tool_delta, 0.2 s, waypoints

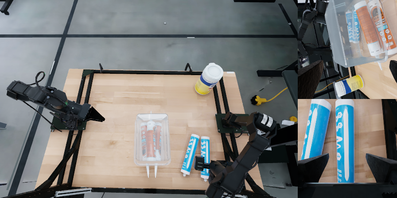R 317 847 19, 6 94 34, 99 -1 -16, 79. L -211 639 183, 87 42 -26, -38 91 19, 79. Camera 920, 0 92 40, 100 0 0

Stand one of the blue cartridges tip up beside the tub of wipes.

R496497550500499501501 L500501501500500500500
